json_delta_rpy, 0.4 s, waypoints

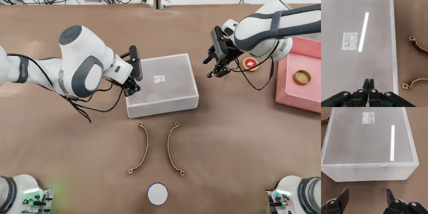R 494 -209 123, -8 49 -87, 99 17 0, 64. L 389 86 144, 6 -38 -92, -99 -17 1, 0. Camera 19 -15 867, 37 1 -93, 0 -100 0

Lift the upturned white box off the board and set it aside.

{"right": {"position": {"x": -0.1, "y": 0.0, "z": 0.1}}, "left": {"position": {"x": 34.6, "y": 118.4, "z": -12.3}, "rotation": {"roll": -6.6, "pitch": -1.5, "yaw": 0.0}}}
